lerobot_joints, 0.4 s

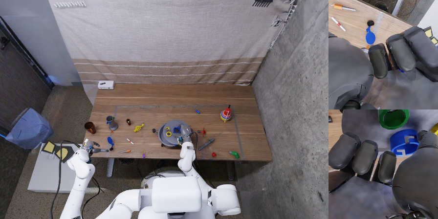R joints -60 -9 -39 -128 -89 -56 43, 504 -43 139, 31 39 -87, -78 62 0, 51, tips -54 -135 234, -54 -196 235, -22 -142 136, 2 -144 130, 17 -149 127. L joints 106 53 -61 -142 15 55 -62, 328 456 235, -10 -45 -88, 47 76 -45, 91, tips -85 118 213, -88 225 213, -40 150 120, -16 154 117, 1 158 112. Camera -108 40 1402, 54 1 -84, -1 -100 -2
{"right_j1.pos": -60.0, "right_j2.pos": -8.8, "right_j3.pos": -39.4, "right_j4.pos": -128.3, "right_j5.pos": -89.5, "right_j6.pos": -56.4, "right_j7.pos": 43.4, "right_grip.pos": 53, "right_thumb_x.pos": -54.4, "right_thumb_y.pos": -134.8, "right_thumb_z.pos": 233.9, "right_index_x.pos": -54.4, "right_index_y.pos": -196.1, "right_index_z.pos": 234.8, "right_middle_x.pos": -21.8, "right_middle_y.pos": -142.1, "right_middle_z.pos": 136.1, "right_ring_x.pos": 1.8, "right_ring_y.pos": -144.0, "right_ring_z.pos": 130.1, "right_little_x.pos": 17.3, "right_little_y.pos": -148.7, "right_little_z.pos": 126.7, "left_j1.pos": 105.7, "left_j2.pos": 53.2, "left_j3.pos": -60.9, "left_j4.pos": -141.6, "left_j5.pos": 14.8, "left_j6.pos": 55.2, "left_j7.pos": -62.2, "left_grip.pos": 96, "left_thumb_x.pos": -84.7, "left_thumb_y.pos": 118.3, "left_thumb_z.pos": 213.0, "left_index_x.pos": -87.7, "left_index_y.pos": 224.9, "left_index_z.pos": 213.0, "left_middle_x.pos": -39.8, "left_middle_y.pos": 149.5, "left_middle_z.pos": 119.6, "left_ring_x.pos": -15.6, "left_ring_y.pos": 153.7, "left_ring_z.pos": 116.7, "left_little_x.pos": 1.1, "left_little_y.pos": 157.9, "left_little_z.pos": 111.8}

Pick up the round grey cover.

{"right_j1.pos": -58.3, "right_j2.pos": -7.0, "right_j3.pos": -42.0, "right_j4.pos": -125.7, "right_j5.pos": -89.9, "right_j6.pos": -55.7, "right_j7.pos": 43.5, "right_grip.pos": 4, "right_thumb_x.pos": -54.4, "right_thumb_y.pos": -134.8, "right_thumb_z.pos": 233.9, "right_index_x.pos": -54.3, "right_index_y.pos": -195.8, "right_index_z.pos": 234.8, "right_middle_x.pos": -21.8, "right_middle_y.pos": -142.1, "right_middle_z.pos": 136.1, "right_ring_x.pos": 1.8, "right_ring_y.pos": -143.9, "right_ring_z.pos": 130.3, "right_little_x.pos": 17.3, "right_little_y.pos": -148.7, "right_little_z.pos": 126.7, "left_j1.pos": 105.7, "left_j2.pos": 53.2, "left_j3.pos": -60.9, "left_j4.pos": -141.6, "left_j5.pos": 14.8, "left_j6.pos": 55.2, "left_j7.pos": -62.2, "left_grip.pos": 98, "left_thumb_x.pos": -84.7, "left_thumb_y.pos": 118.8, "left_thumb_z.pos": 213.1, "left_index_x.pos": -87.3, "left_index_y.pos": 224.0, "left_index_z.pos": 213.2, "left_middle_x.pos": -39.8, "left_middle_y.pos": 149.5, "left_middle_z.pos": 119.6, "left_ring_x.pos": -15.6, "left_ring_y.pos": 153.7, "left_ring_z.pos": 116.7, "left_little_x.pos": 1.1, "left_little_y.pos": 157.8, "left_little_z.pos": 111.9}
